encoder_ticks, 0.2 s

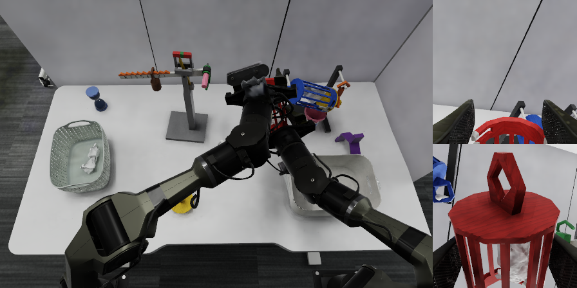R joints 37 80 -46 71 -25 108, 377 -127 263, 91 21 -34, -28 95 -16, 71. L joints -58 116 -114 67 48 -89, 423 -96 362, 93 -22 -29, -12 -94 33, 58. Camera -1 11 857, 46 0 -89, -1 -100 0
2472,2963,1527,2858,1765,3272,71,1383,3366,754,2810,2599,1031,58

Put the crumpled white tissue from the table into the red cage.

2472,2963,1527,2858,1765,3272,31,1380,3346,759,2796,2610,1054,59
